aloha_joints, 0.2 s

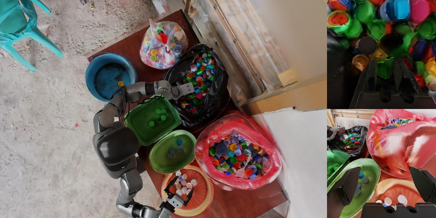R joints 18 -20 -64 -36 36 38 69, 177 -277 202, 89 39 -25, 39 -92 -5, 82. L joints -75 32 -35 36 -82 67 34, 391 100 63, 44 -10 -89, -22 -98 0, 23. Camera 214 -11 1454, 4 6 -100, 88 -48 0
[-1.308, 0.557, -0.618, 0.624, -1.429, 1.173, 0.594, 0.28, 0.320, -0.357, -1.124, -0.632, 0.625, 0.670, 1.211, 1.00]

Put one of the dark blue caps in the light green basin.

[-1.300, 0.556, -0.617, 0.626, -1.431, 1.174, 0.602, 0.00, 0.320, -0.357, -1.124, -0.632, 0.625, 0.670, 1.211, 1.00]
